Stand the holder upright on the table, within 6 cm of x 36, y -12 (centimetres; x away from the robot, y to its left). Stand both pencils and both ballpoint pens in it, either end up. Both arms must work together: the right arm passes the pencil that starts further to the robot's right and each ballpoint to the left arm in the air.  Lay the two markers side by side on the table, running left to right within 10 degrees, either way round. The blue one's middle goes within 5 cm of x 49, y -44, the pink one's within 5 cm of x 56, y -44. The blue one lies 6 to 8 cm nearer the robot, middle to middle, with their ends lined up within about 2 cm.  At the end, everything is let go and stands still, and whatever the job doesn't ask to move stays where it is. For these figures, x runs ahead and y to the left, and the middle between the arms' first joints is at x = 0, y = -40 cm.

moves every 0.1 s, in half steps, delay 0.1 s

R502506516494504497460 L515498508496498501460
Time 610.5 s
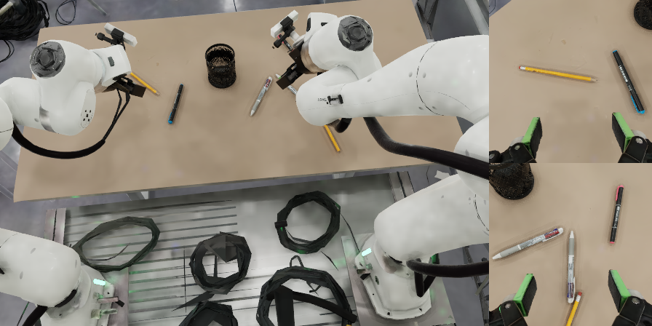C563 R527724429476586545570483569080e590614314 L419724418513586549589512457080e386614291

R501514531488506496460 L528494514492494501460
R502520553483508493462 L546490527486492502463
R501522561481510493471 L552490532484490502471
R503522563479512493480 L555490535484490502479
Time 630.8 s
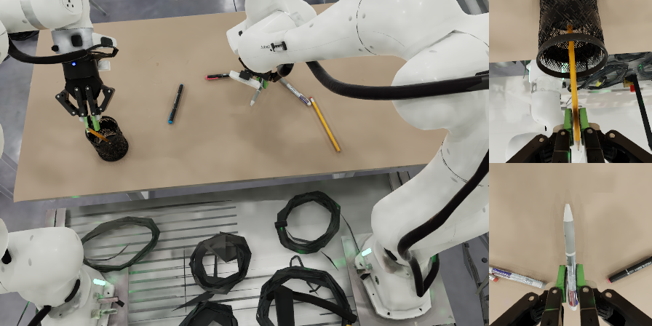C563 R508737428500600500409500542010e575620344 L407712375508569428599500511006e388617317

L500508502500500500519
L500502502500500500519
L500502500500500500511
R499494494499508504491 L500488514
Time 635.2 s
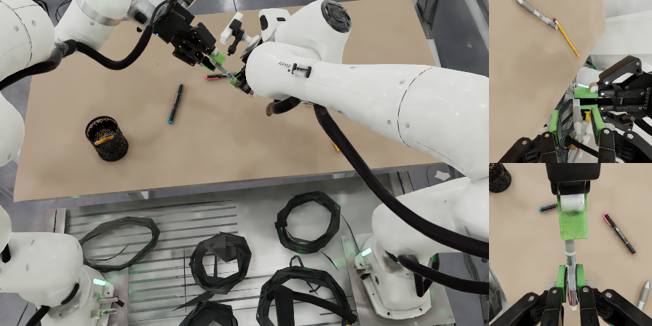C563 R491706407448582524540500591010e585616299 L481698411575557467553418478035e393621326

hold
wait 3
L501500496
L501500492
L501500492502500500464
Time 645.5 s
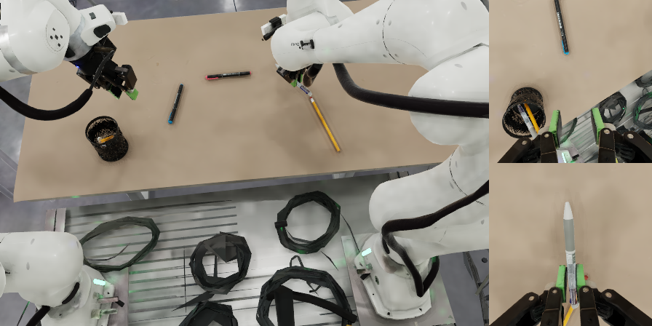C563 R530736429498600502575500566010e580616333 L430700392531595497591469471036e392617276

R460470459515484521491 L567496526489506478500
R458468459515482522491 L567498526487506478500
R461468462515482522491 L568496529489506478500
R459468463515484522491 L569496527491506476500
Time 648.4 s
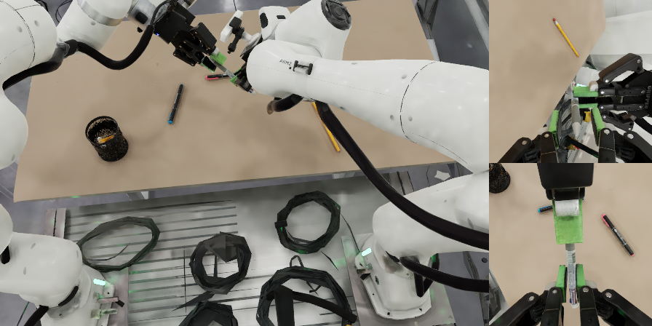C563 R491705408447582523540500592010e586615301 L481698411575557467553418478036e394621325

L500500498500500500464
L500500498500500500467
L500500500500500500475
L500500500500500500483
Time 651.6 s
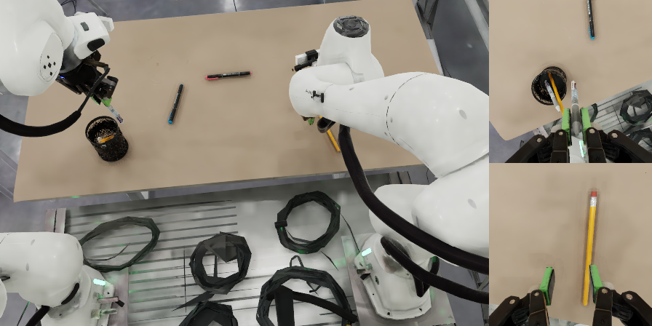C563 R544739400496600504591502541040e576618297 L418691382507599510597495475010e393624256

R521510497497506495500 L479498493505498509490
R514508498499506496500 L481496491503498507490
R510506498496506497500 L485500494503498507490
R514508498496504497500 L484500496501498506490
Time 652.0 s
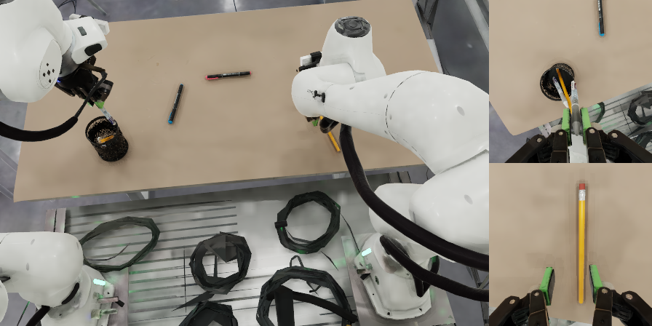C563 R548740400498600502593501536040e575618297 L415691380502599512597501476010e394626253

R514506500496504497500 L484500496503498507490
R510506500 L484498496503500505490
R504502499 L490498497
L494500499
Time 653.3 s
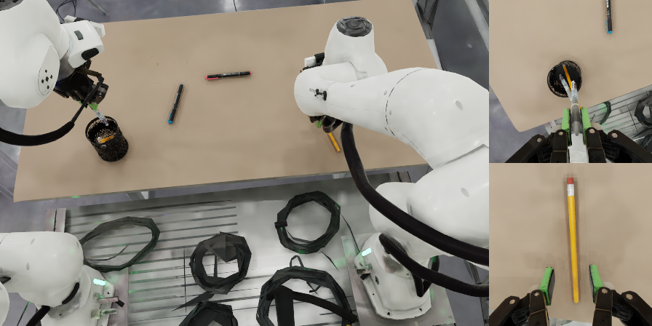C563 R550742400500600500594500534039e575617299 L412691379499599514597505476010e394627251

R498526516500500500492 L499552508
R499528518 L503558509
R498524512 L505558509
R499520506 L503558509
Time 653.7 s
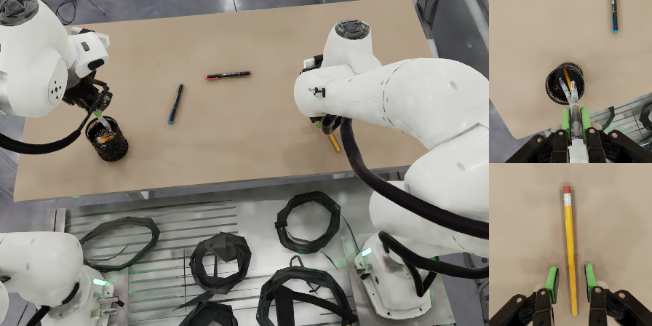C563 R551746402500600500594500534030e575616305 L411701381498599514597505476010e394626253

R498512502500500500470 L503552507
R500508502500500500470 L503550507
R500502502500500500473 L503542507
R500502500500500500482 L503542507
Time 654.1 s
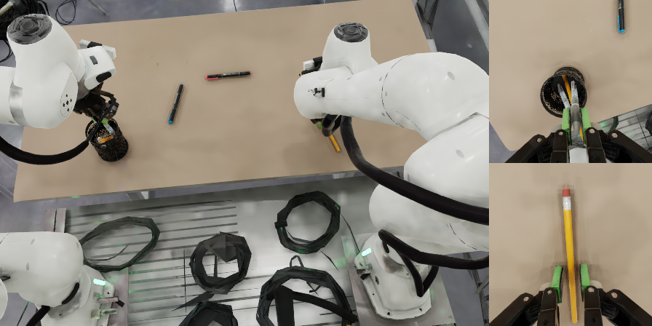C563 R550749403500600500594500534014e575616308 L411711382499599514597505476010e394624256

R498502500500500500490 L503536505
R498502500500500500494 L503534505
R498484500500500500494 L504518503500498500515
R498468500500500500494 L504508501500498500515
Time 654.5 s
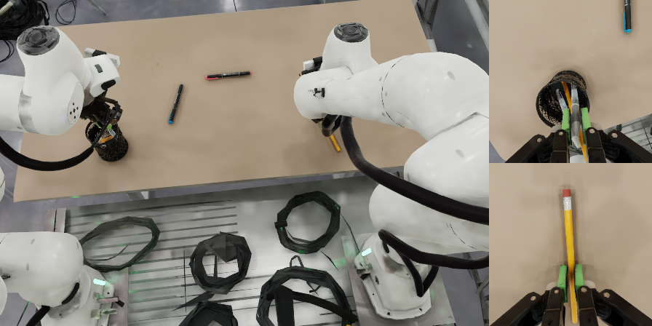C563 R550748403500600500594500534007e575616307 L411718383499599514597505476010e394623259

R500444500 L504500499500500500515
R501434496 L502500498500500500508
R501458496 L502472498
R499486496 L502448498
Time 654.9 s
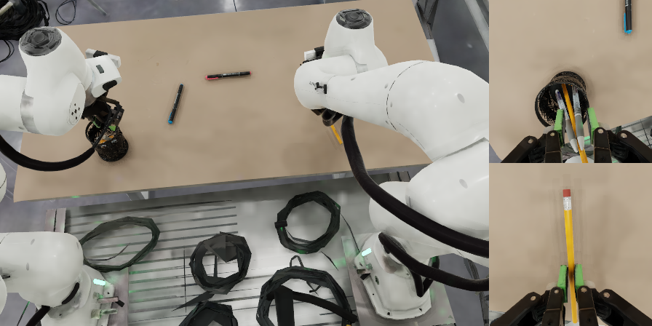C563 R550738403500600501594499534007e575617300 L411718384499599514597505477025e394622260

R498506500 L499452496
L497466495
L498474500
L500464500
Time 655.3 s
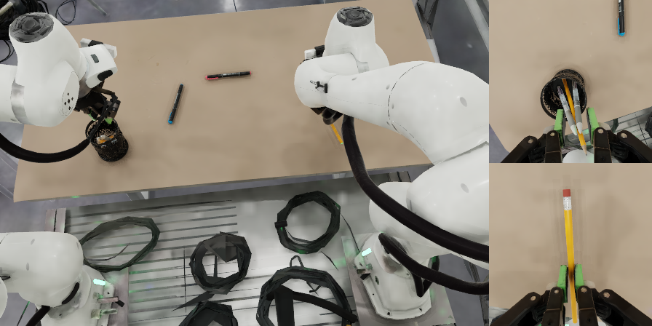C563 R550738403500600500594500534007e575617299 L412710383499599514597505477025e394624257

L499468496
L498478498
L498484498
L498486498
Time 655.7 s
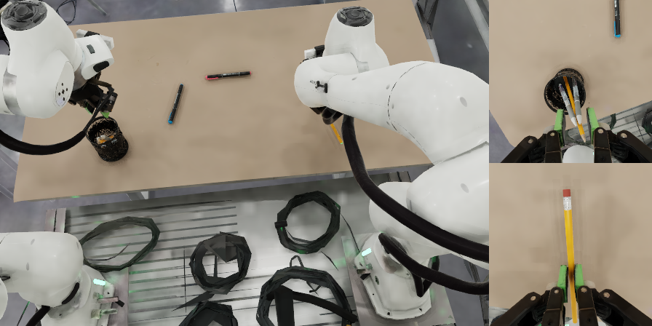C563 R550738403500600500594500534007e575617299 L412704383499599514597505477025e394624256

L498486498
L498484498
L498484498
L498490498
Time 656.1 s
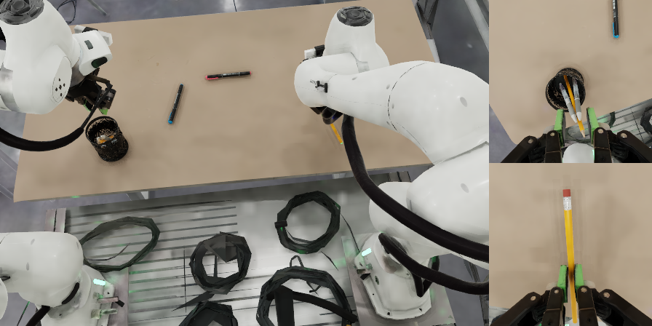C563 R550738403500600500594500534007e575617299 L412701384499599514597505476025e394624256

L498496498
hold
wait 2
L516500504497500493510
L532500513494502487510
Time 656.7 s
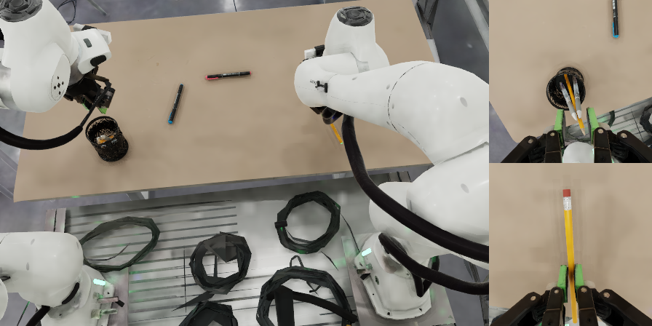C563 R550738403500600500594500534007e575617299 L412700383499599514597504477027e394624256

L553500522491506480507
L563498528489506478500
R486492500504494503494 L566498528487506476500
R470484499507486507494 L567498526487508476500
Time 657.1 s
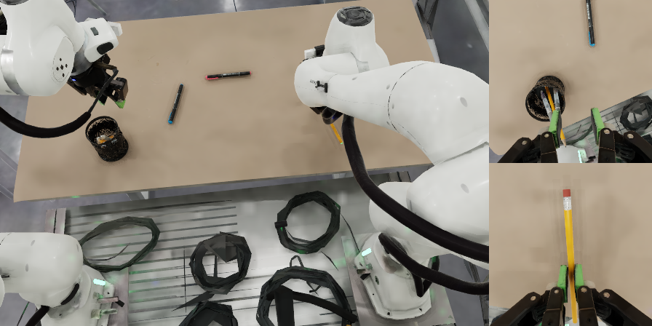C563 R550738403499600501594500535007e576617299 L422700387513599507596490474036e392620265

R452476499514478512494 L565498528487508476500
R448476498516474515494 L565496526487506476500
R445476500518474517494 L565496526487506476500
R443474499516474517494 L565498528490506474500
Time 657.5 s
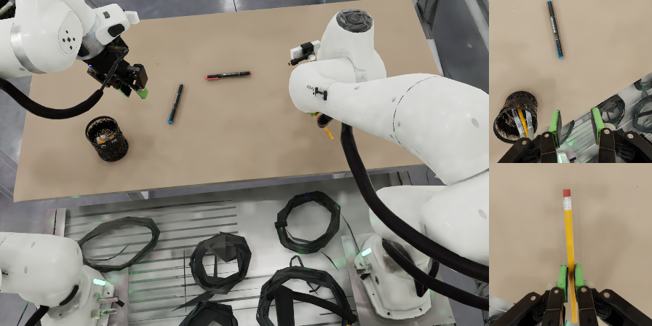C563 R540732403490599509586504551007e579618293 L435700393530596498591471472036e390616278

R443474501516474517494 L566498528490506474500
R443474499516474515494 L565498528489506476500
R445474500516472515494 L565498526487506476500
R445474500516472515494 L565496528487506476500
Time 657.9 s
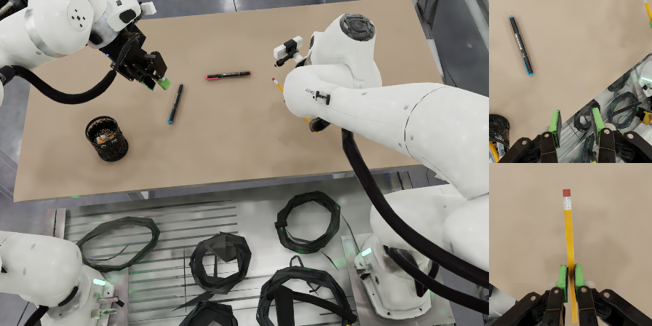C563 R527726403476596517573506568007e584618291 L449699398545588489584453471036e390615291

R443474499516474517494 L565496528487506476500
R443476501516474517494 L566496528489506476500
R443478501516474517494 L565498528489506476500
R443476503516474517494 L563498528489506476500
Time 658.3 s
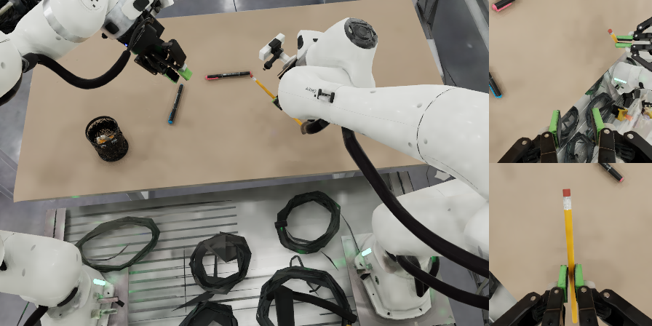C563 R515720402461590522557505582007e590618292 L462699403559578480573438473036e391615305

R443472503514476514494 L565496528487508476500
R443472505512478512494 L565496528488506474500
R467484507507488507494 L539500520494504485500
R474486512503496505494 L532500515496502487500
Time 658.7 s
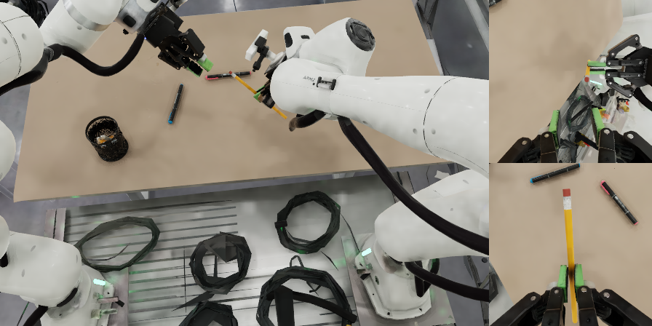C563 R504714402449583523543501590007e593616297 L474699408570565471561424475036e393618318

R474484514504496501494 L537494512494504487500
R464478513 L542498517492504485500
R480492509 L526504516495502491500
R489494508 L509498505
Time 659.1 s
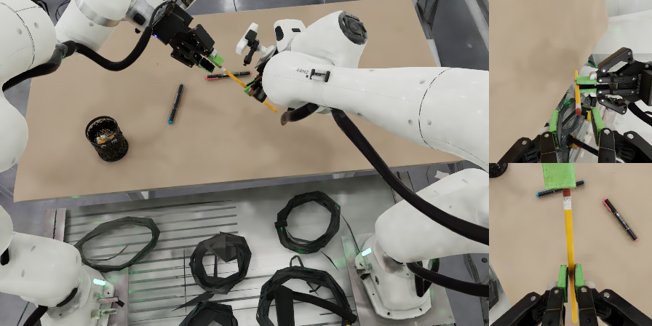C563 R498711404447582523540500592007e592616300 L480699411575558467553419477036e395620324

R487490508 L502496498
R483490507
R487494508
R491496509
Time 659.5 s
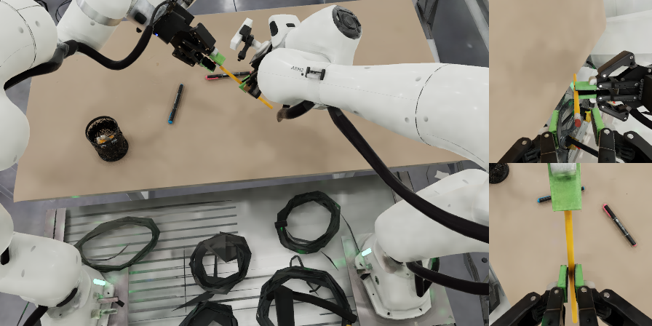C563 R496709405447582523540500592007e591615301 L481698411575557467553418477036e395621325

R489494508
R489494506
R491496507
R495500505
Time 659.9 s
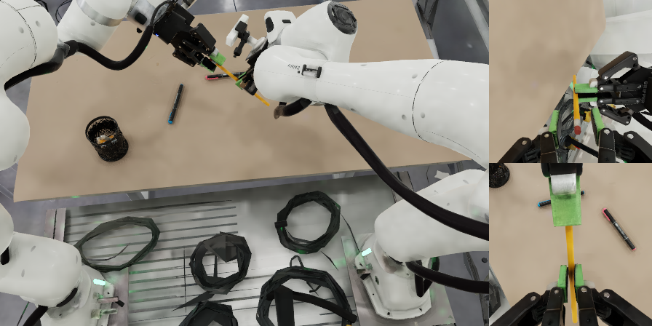C563 R494707406448582523540500592007e590615302 L481698411575557467553418478036e395621325

R497502504
hold
hold
hold
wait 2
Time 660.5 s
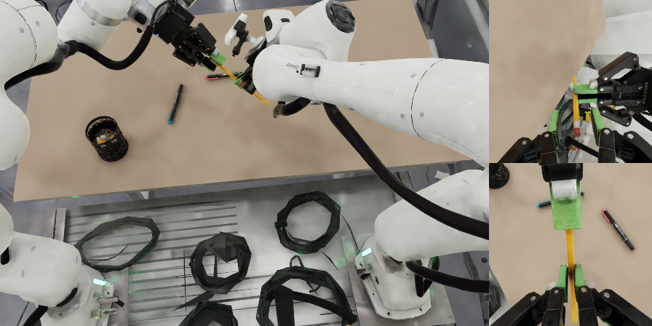C563 R493707407448582523540500592007e590615303 L481698411575557467553418477036e395621325

hold
hold
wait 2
L500500500500500500464
L502498498500500500464
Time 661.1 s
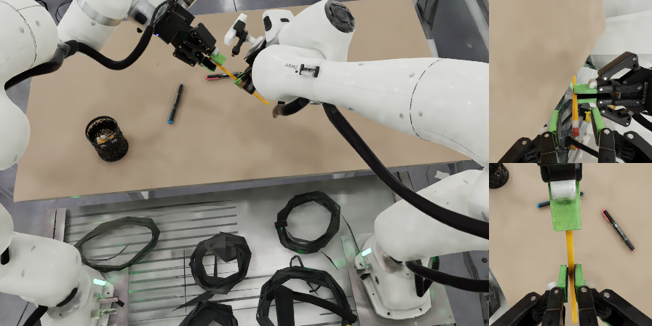C563 R493707407448582523540500591007e589615303 L481698411575557467553418477034e395621325

L502498498500500500467
L500498500500500500475
L500500500500500500483
L500498498500502500492
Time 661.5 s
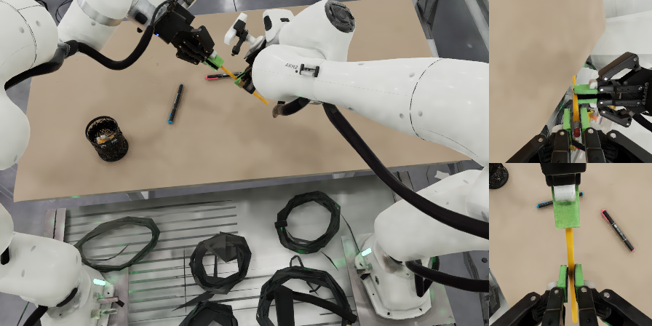C563 R493707407448582523541500591007e589615303 L481698411575557468553418477007e395621325

R500502498500500500524 L503498496500502500493
R502500498500500500524 L502498498500500500493
R509490495500500500523 L487490492501498504493
R515476494500500502514 L467486491504496511493
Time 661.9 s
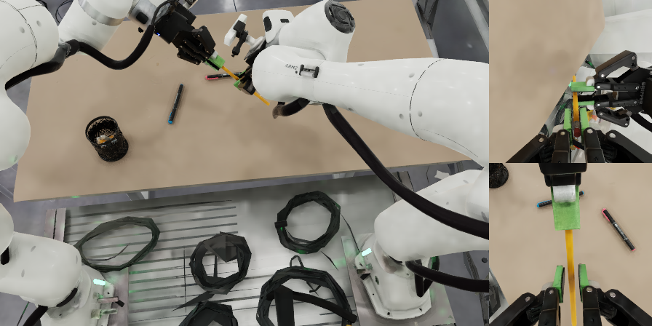C563 R493707407448582523540500591020e589615302 L482698411575557467553418477007e395620324

R515470492496506499506 L450476480507496517493
R511472492494512497500 L445472477509496520493
R492494499493520495510 L441476477511496522493
R477512505491524495510 L441478477511494520493
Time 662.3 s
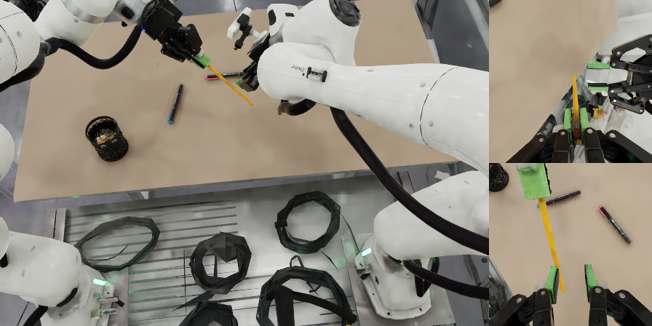C563 R495702406450583524546502589031e590616298 L472692407569567473562426474007e393617314

R468528511489524492508 L441480477509494520493
R465528517489522492500 L439480477509494520493
R467526515491522495500 L439482477509494522493
R468526513491524495500 L439482475509496522493
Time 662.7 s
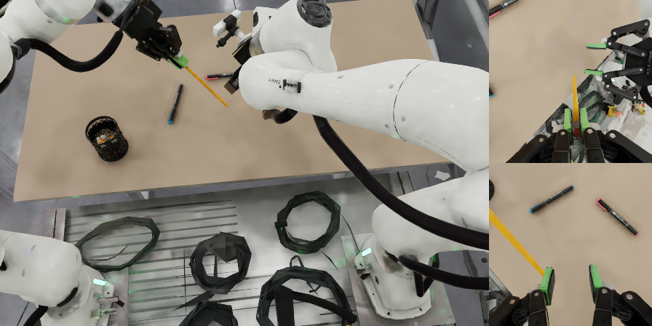C563 R489708407458588524561507579040e583615303 L460687403559578480573438472007e390615301

R466528511491524495500 L439484473509496522493
R466526513491524493500 L437484476509494522493
R465526515491524495500 L437488474509494520493
R466526513491524495500 L437490474509494520493
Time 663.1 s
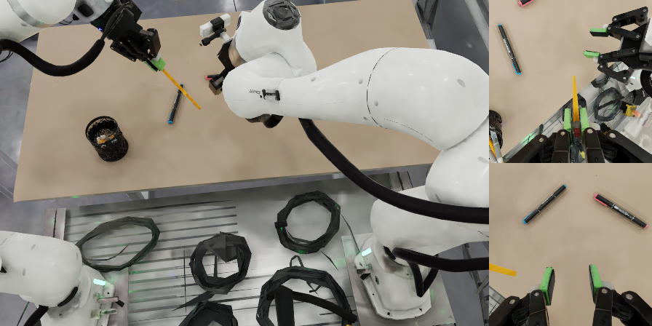C563 R482714409466591525574510566040e577615312 L448683398547587488583452471007e388615289

R466528513489524494500 L435492474509496522493
R466528513489524492500 L435492474511496522493
R465526515491522493500 L437492474511494522493
R466526513491522495500 L437496474509494520493
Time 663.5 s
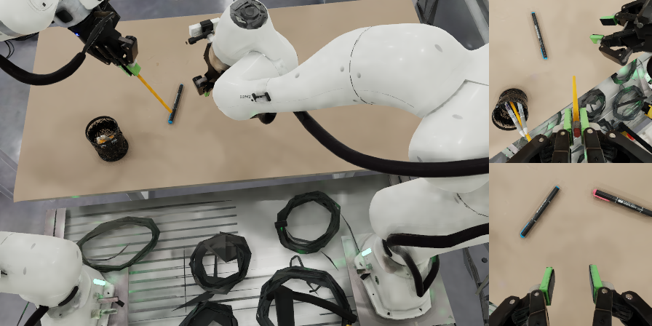C563 R475720411475594522585511551040e574616325 L435681393534594496590466471007e388616278

R466526513491524495500 L437498474509494520493
R468528513489524492500 L435500476509494520493
R466526513489524492500 L435500474511496522493
R466526513491524493500 L437502474509496522493
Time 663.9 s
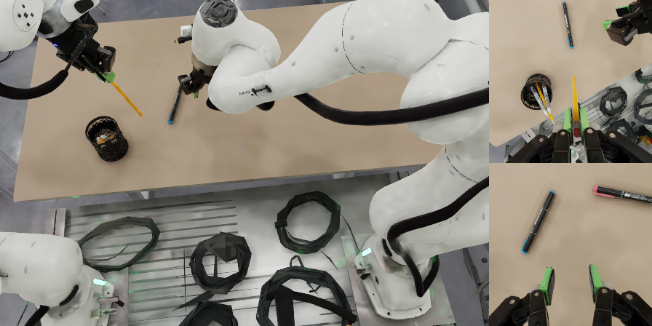C563 R468726413482597518593511535040e573620342 L422680388520598503594481473007e388619267

R466526513491522493500 L437504474509494520493
R466528511491522493500 L435504474509494520493
R465526515489524494500 L435504474511496520493
R466526513491524495500 L437506476511496522493
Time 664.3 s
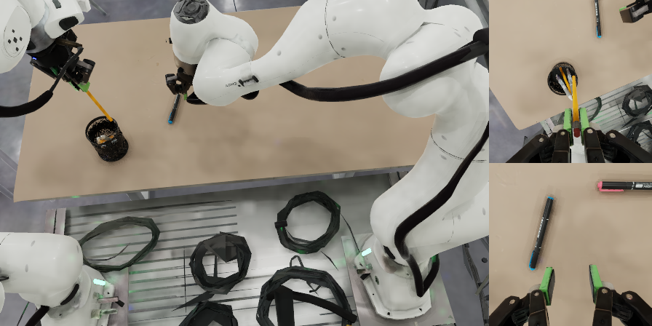C563 R462732415489599513598508517040e568627355 L409680382506599510597497475007e389623257

R464524513491522493500 L461506488506496513493
R464524513491522493500 L486504496
R466520513491522495500 L499502504
R472516512493518495500
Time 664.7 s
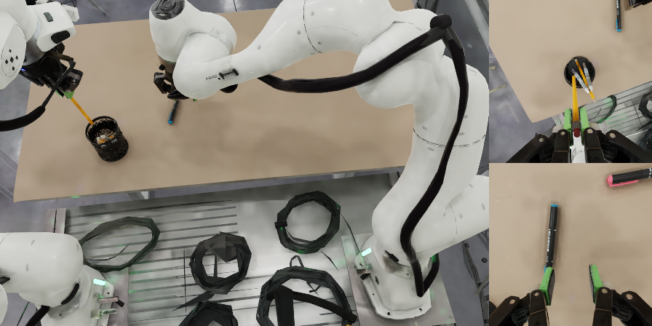C563 R454738417495600507600505500040e561635363 L403680379498599514597505477007e390627251

R476510509495514495500
R485504504496508497500
R489504504496506497500
R491506505496506497500
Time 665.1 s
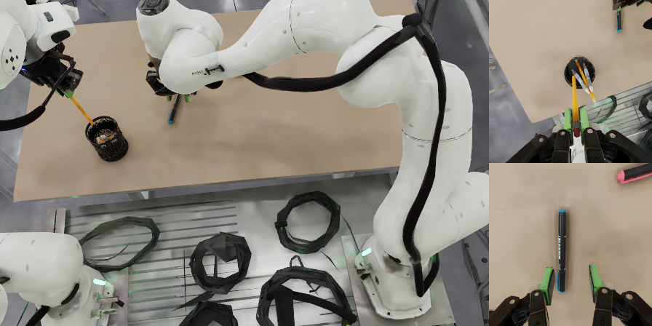C563 R450740418498600504600502490040e555641367 L403680379498599514597505477007e390627251

R485506504496506497500
R486506502496508497500
R487504504496508497500
R487506504496508497500
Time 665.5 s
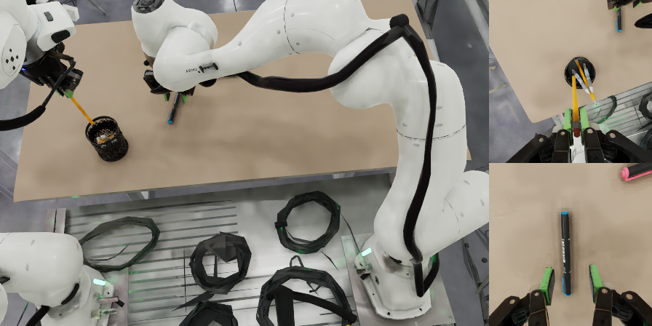C563 R448741419500600501599500485040e553644368 L403680380498599514597505477007e391627251

R491504503
hold
hold
hold
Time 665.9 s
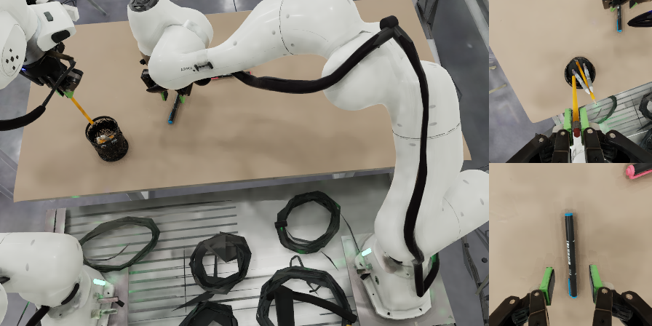C563 R446742420501600500598500482040e551646369 L403680380498599514597505477007e391627251

hold
hold
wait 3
R500508500500500500490 L502514502
R500518500500500500490 L501530504
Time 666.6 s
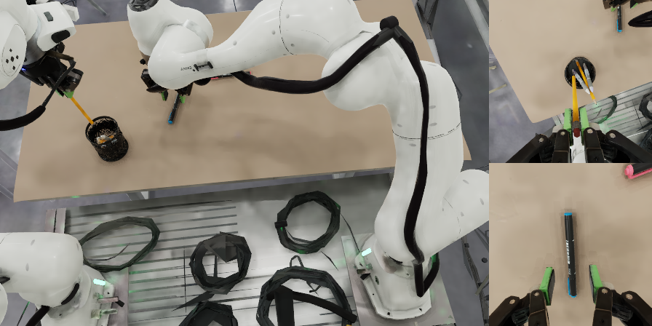C563 R447742420501600500598499482039e551646369 L403681380498599514597505477007e391627251

R498526500500500502492 L499550508
R496528499 L499558508
R498522500 L501560508
R500518500 L503556507
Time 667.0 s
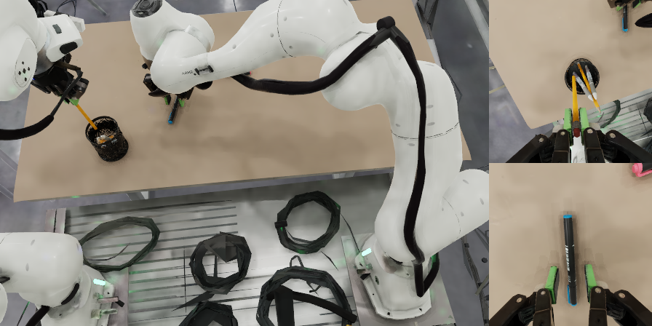C563 R447747419500600500598500482030e550647369 L402691381498599514597505477007e391626252

R500512502500500500470 L503550507
R498508502500500500470 L503548507
R498504502502500500473 L503544507
R498502502502500500481 L503542505
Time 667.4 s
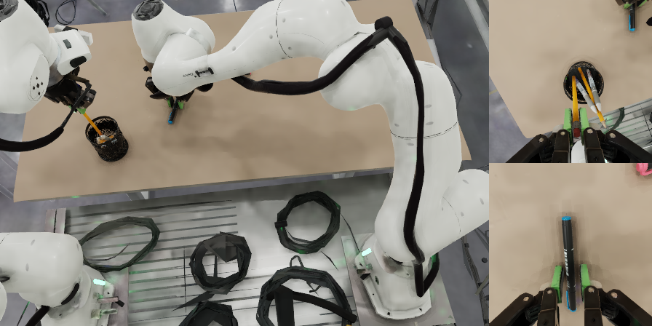C563 R447748419500600499598500482015e550647370 L402701383498599514597505477007e391625254

R500502502500502500490 L503534505
R500502502500502500491 L503532505
R500484502500500500491 L504518503500500498519
R498468500 L504508501500500498519
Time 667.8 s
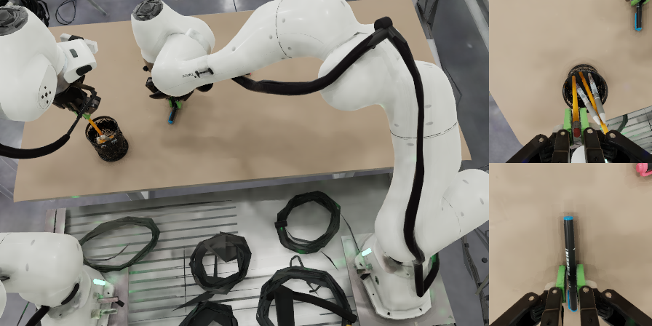C563 R447748420500600500598500482010e550647369 L402708384498599514597505477007e391624256

R500444498 L502500498500500498518
R501434496 L503500496500500500510
R500460498 L503480494
R500490498 L503458490
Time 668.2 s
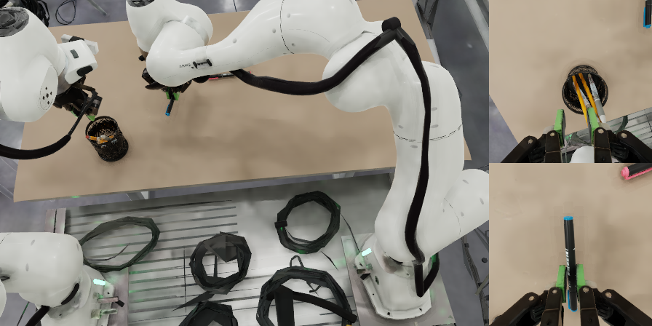C563 R447738420500600500598500482010e551644367 L402708384498599514597505477026e391624256

R500508500 L502436488
L500440488
L500452490
L499474492
